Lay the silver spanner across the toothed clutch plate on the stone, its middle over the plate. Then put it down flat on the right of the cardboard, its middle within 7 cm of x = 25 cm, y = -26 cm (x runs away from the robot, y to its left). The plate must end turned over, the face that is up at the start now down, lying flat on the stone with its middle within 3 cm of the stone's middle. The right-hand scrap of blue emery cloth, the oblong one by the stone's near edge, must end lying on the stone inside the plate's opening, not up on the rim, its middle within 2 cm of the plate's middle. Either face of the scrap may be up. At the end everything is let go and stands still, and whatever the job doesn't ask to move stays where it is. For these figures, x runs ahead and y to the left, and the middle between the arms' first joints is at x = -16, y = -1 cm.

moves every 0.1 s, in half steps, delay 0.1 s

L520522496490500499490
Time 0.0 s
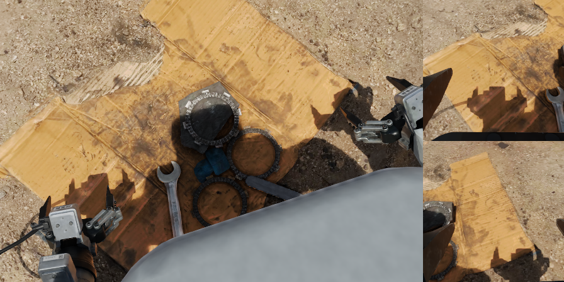C579 R569741324453557567583501556102e640649206 L446746279486561578598498519102e467665137

L540546491480500496490
L554550495478502496492
L551550497476502495487e480532525
L553552497476500495489e474536530
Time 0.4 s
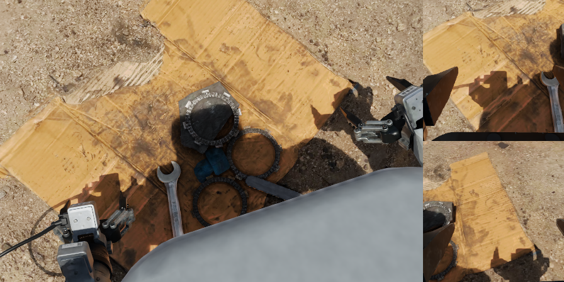C579 R569741324453557567583501556102e640649206 L453754277488571569598499519091e468669140

L553550497478504498492
L556552494478504496488
L552554495476500495489
L552552495476500495492e494542542
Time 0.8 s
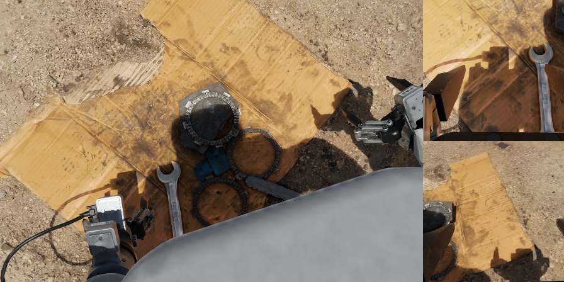C579 R569741324453557567583501556102e640649206 L463765275490582556598500518076e465676147

L551552497478502496487e409544559
L549552496478504498489
L545550497477506499492
L533530502487506500500e436524560
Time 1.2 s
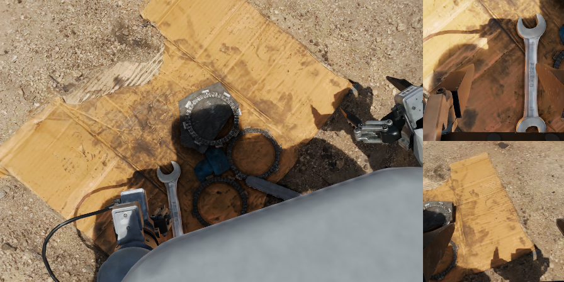C579 R569741324453557567583501556102e640649206 L474777273494592539598498519061e453684159

L521524500491504502489
L525526495488502498489
L526526497489502497493e472518546
L514520502492502500500
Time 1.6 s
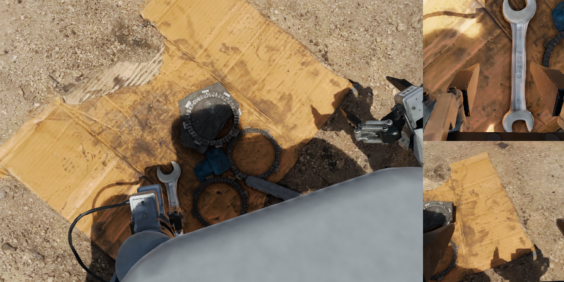C579 R569741324453557567583501556102e640649206 L479781273495594533598499518052e446688167

L511516499493502502500
L513514498494502500500e481508528
L513512498e474506530
L504512499496500501500
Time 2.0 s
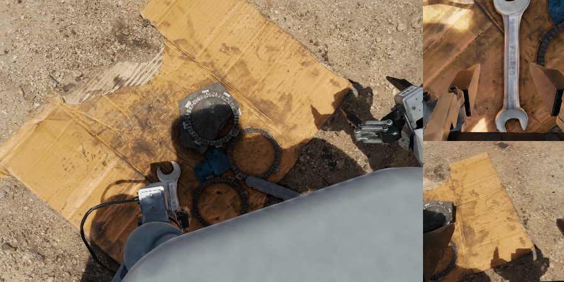C579 R569741324453557567583501556102e640649206 L481784272496596529599499517051e443691173

L509512497494500500500
L510510501e478504531
L504506501e471500527
L496502501
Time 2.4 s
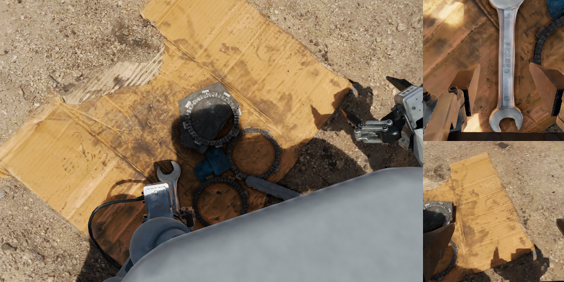C579 R569741324453557567583501556102e640649206 L483786272496596526598500518051e441691177

hold
hold
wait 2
L500506500
L502512501
